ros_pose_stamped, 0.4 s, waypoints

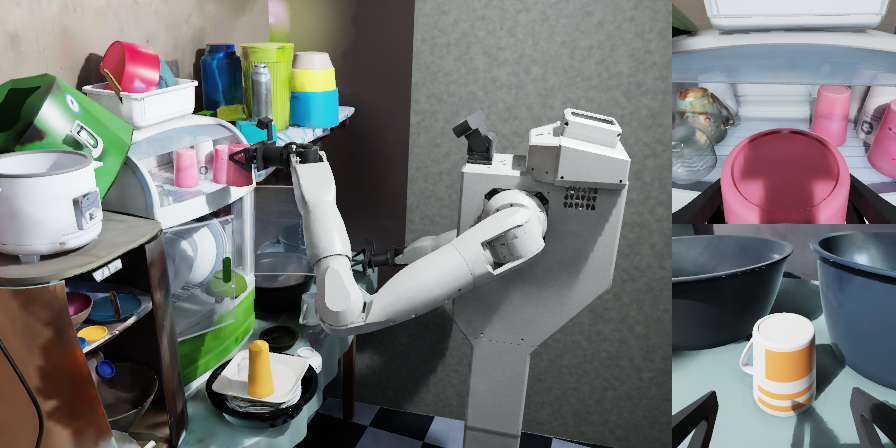R 609 -626 98, 96 20 -19, 20 -98 -1, 83. L 742 82 707, 99 -13 -5, -13 -99 -2, 66. Base. Head -7 36. Camera 6 1618 1116, 27 -90 -34, -96 -29 0
right_pose: {position: {x: 0.6091, y: -0.6260, z: 0.0983}, orientation: {x: -0.767, y: -0.076, z: -0.634, w: 0.066}}
right_gripper: {position: 0.0826}
left_pose: {position: {x: 0.7416, y: 0.0823, z: 0.7066}, orientation: {x: 0.722, y: -0.054, z: 0.689, w: 0.040}}
left_gripper: {position: 0.0656}
base: {forward: 0.0000, left: 0.0000, turn_left: 0.000}
head: {pan: -0.123, tilt: 0.630}

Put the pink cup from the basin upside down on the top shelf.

right_pose: {position: {x: 0.6150, y: -0.6327, z: 0.0962}, orientation: {x: -0.765, y: -0.076, z: -0.636, w: 0.064}}
right_gripper: {position: 0.0840}
left_pose: {position: {x: 0.7414, y: 0.0764, z: 0.7008}, orientation: {x: 0.724, y: -0.059, z: 0.686, w: 0.041}}
left_gripper: {position: 0.0488}
base: {forward: -0.0003, left: -0.0002, turn_left: 0.000}
